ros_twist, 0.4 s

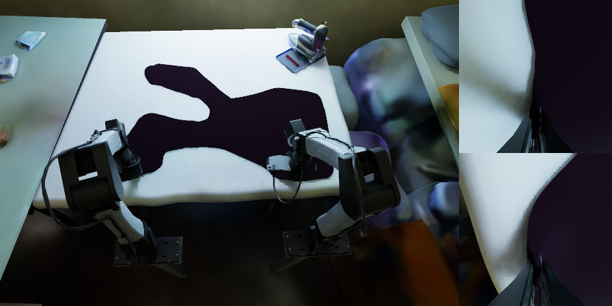R 231 -224 25, -1 -1 -100, 100 -9 -1, 8. L 265 338 16, 0 -1 -100, 93 37 -1, 8. Camera -148 29 908, 48 -3 -88, -5 -100 1

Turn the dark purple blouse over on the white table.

right_twist: {linear: {x: 0.000, y: 0.000, z: 0.000}, angular: {x: 0.00, y: 0.00, z: 0.00}}
right_gripper: {position: 0.000}
left_twist: {linear: {x: 0.000, y: 0.000, z: 0.000}, angular: {x: -0.01, y: 0.01, z: 0.00}}
left_gripper: {position: 0.000}
